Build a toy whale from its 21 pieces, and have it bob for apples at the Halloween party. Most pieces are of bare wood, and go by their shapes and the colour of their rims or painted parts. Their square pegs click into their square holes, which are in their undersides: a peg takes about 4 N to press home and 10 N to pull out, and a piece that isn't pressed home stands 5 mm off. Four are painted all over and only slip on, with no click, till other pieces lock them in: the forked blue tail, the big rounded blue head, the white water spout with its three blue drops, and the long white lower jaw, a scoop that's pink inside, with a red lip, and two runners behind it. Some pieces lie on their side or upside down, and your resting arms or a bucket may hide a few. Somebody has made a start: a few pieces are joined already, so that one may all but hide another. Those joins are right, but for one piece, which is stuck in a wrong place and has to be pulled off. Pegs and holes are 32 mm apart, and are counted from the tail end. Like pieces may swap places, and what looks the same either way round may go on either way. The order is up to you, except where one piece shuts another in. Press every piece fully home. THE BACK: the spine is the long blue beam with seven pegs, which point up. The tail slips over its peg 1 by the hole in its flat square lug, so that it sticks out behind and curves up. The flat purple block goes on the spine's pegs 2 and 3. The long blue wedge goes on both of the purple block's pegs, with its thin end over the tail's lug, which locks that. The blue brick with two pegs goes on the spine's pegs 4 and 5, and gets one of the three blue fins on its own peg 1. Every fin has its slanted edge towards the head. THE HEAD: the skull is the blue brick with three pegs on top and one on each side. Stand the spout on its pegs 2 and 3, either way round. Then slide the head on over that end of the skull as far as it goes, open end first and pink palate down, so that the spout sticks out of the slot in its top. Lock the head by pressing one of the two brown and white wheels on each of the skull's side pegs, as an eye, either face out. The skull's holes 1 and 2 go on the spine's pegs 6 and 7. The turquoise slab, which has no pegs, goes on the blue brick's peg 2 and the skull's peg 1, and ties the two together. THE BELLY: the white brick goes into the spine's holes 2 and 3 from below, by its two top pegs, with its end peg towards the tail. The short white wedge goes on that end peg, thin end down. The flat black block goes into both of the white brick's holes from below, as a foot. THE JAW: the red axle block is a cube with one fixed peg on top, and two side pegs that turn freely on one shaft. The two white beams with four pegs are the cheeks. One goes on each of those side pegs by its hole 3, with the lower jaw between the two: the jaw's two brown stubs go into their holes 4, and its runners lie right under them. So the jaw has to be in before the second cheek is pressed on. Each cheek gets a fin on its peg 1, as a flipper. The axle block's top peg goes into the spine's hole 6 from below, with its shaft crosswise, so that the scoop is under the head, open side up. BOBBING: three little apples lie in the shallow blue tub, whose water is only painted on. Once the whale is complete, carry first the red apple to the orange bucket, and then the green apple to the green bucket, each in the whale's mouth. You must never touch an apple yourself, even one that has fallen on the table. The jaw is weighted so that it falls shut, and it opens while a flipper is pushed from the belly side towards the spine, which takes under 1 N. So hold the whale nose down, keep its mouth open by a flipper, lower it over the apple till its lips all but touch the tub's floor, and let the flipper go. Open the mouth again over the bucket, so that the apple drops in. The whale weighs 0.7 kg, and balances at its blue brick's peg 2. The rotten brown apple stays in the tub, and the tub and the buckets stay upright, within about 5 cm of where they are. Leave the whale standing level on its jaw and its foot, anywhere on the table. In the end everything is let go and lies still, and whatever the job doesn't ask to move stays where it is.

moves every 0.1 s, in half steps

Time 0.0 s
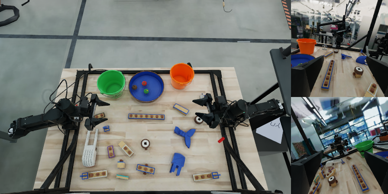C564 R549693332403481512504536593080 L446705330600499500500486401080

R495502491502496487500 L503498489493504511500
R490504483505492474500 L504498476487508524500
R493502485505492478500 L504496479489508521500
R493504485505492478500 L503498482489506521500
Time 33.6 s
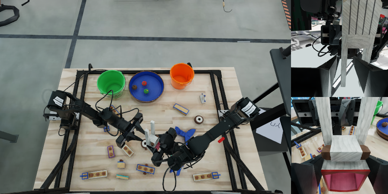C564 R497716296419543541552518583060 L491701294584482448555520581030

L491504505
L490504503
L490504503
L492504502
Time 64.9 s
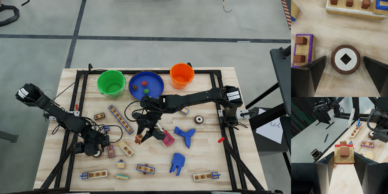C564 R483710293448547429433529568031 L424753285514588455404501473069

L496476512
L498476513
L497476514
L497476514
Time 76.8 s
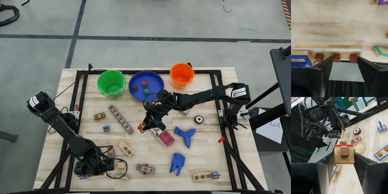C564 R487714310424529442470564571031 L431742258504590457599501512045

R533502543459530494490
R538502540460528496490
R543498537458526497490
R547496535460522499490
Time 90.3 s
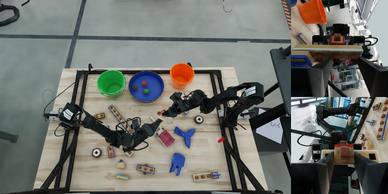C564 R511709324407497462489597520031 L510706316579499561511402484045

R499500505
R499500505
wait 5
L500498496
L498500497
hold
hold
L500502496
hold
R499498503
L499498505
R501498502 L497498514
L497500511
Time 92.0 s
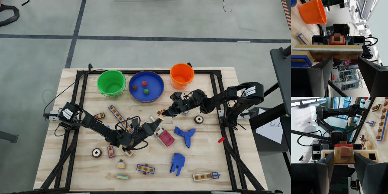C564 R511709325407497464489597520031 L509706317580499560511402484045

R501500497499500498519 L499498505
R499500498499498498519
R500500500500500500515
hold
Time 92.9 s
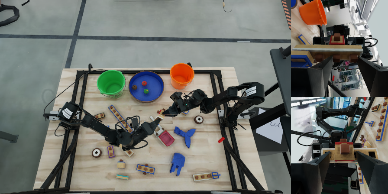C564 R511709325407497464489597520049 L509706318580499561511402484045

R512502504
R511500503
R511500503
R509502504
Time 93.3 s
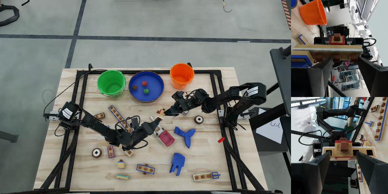C564 R513709326407497464489597520049 L509706318580499561511402484045

R509500504
R509498499
R510500501
R508502502
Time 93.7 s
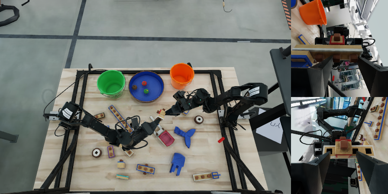C564 R515709327407497464489597520049 L509706318580499561511402484045

R508500502
R508500502
R508500502
R508502502
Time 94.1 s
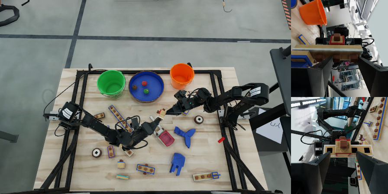C564 R517709327407497464489597520049 L509706318580499561511402484045

R511502503
R511500503
R505500501
hold
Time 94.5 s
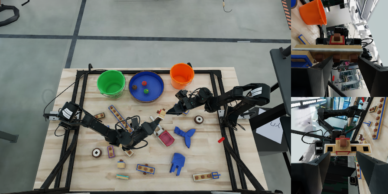C564 R518710328407497464489597520049 L509706318580499561511402484045

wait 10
R522470498
R547442497
R558432500
R560432499
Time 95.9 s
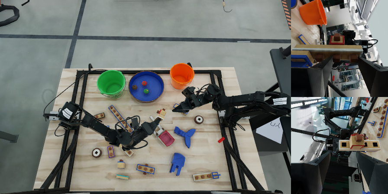C564 R527699328407497464489597520049 L509706318580499561511402484045

R558430500
R558428500501500497500
R558428500501500497516
R560428499499500498516
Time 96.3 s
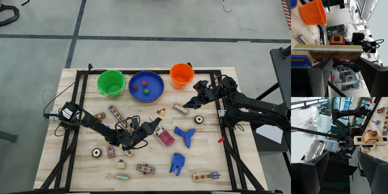C564 R538684328407498464490597520059 L509706318580499561511402484045

R537458499500500500510
R512484497
hold
hold
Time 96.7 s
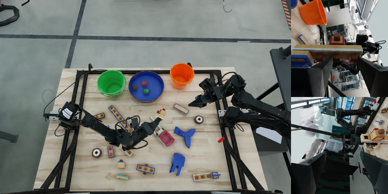C564 R542679327407496463488597521064 L509706318580499561511402484045

hold
hold
R497502499496498498500
R490506492490496492500
R482512483484492484500
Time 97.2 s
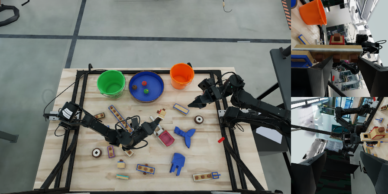C564 R541680326408498461491598517064 L509706318580499561511402484045

R472520473475488473500
R465528461469484465500
R463538446466484455500
R462548429466482448500
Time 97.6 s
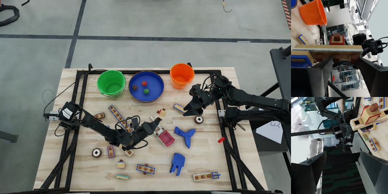C564 R534688317414514451519598496064 L509706318580499561511402484045

R466560416468482440500
R474572403473482432500
R486580392482482427500
R502588382490484425500
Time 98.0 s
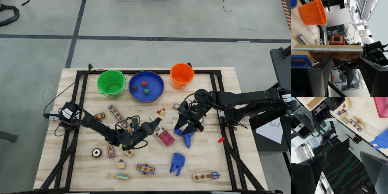C564 R531703296435542437562577487064 L509706318580499561511402484045

R520594378498486427500
R538598381508486428500
R555598390517488431500
R568594400527488440500
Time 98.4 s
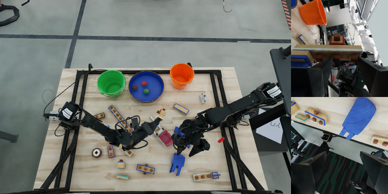C564 R541723273469571437592539499064 L509706318580499561511402484045

R577588411531490446500
R578580428533492457500
R576570445533492466500
R570558458531492474500
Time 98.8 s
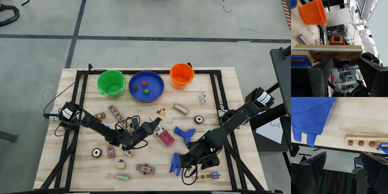C564 R557738260495589455599511511064 L509706318580499561511402484045

R560546468527494479500
R544532480520496486500
R524520490512498493500
R510508497
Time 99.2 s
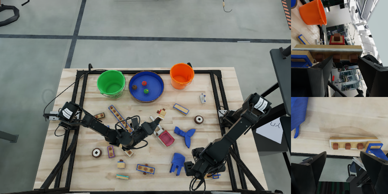C564 R565744257504594466599501515064 L509706318580499561511402484045

hold
hold
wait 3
L501504497502500503490
L500516493508502514490
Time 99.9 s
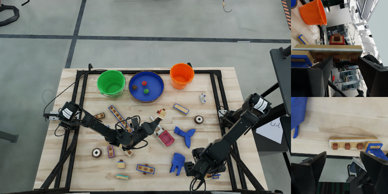C564 R565744257505594466599500514064 L509707318580500561513402483045

L502532487516502527490
L502550480526504540490
L499564475533506550490
L495572473540508558490
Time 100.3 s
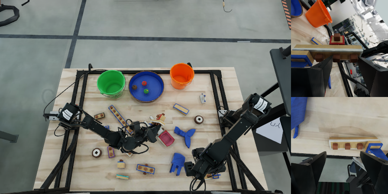C564 R565744257505594466599500514064 L508717314580513559539415465045

L488576472543510563490
L480578475545512566490
L472576480545514566490
L466572483545516564490
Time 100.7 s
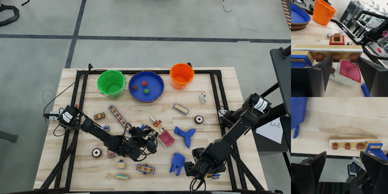C564 R565744257505594466599500514064 L503731310575531558565454440045

L464564487543516560490
L466552490539514553490
L469540495531512544490
L476528498524508532490
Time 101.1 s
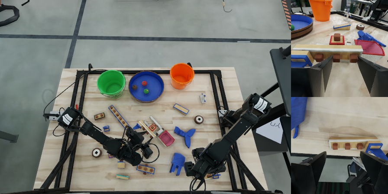C564 R565744257505594466599500514064 L496740308569542560568494427045

L486516499514504520490
L495506499505502509490
hold
hold
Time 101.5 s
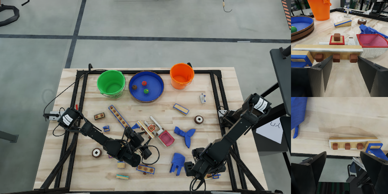C564 R565744257505594466599500514064 L495742308567543561567502425045

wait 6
L507508500
L519522496
L522528498
L513516499
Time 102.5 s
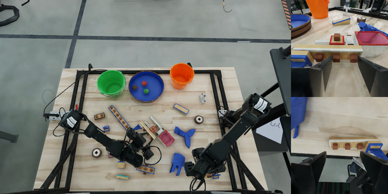C564 R565744257505594466599500514064 L498745308567544560567502425045

L504504500
hold
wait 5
L504504502503500501490
L510512505504500502490
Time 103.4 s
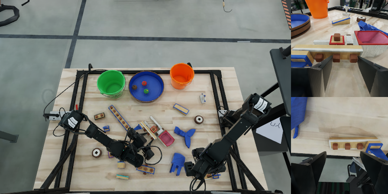C564 R565744257505594466599500514064 L498746308567543561566502425045

L511516507505500504490
L506510506
hold
hold
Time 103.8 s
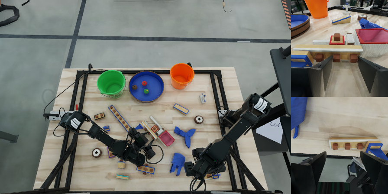C564 R565744257505594466599500514064 L500748309566543562566505425045

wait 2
L501498502
L503498505
L505500504
L505500504
L505502504
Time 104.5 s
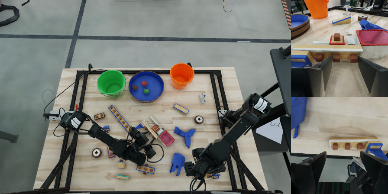C564 R565744257505594466599500514064 L500747310566543562566505425045

L505504504
L508502505
L506502506
L507502508
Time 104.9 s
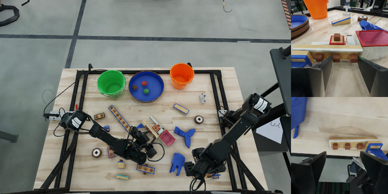C564 R565744257505594466599500514064 L502747311566543561566504425045

L505502504
L505502504498500497490
L504502507495500496490
L504500507
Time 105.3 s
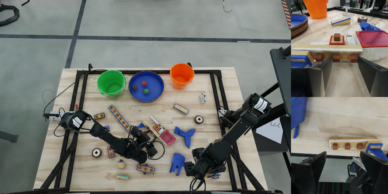C564 R565744257505594466599500514064 L503747311567543561566502425045

L502500503
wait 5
L497500499
L495500496
L493500492
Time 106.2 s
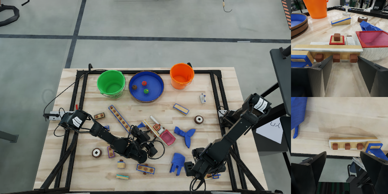C564 R565744257505594466599500514064 L502747311567543560566502425045

L491500493503500501490
L491500493
L491500493
L491500493
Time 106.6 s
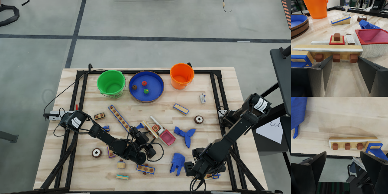C564 R565744257505594466599500514064 L501748310567543561566503425045

L492500495501500502490
L492500495
L495500499
hold
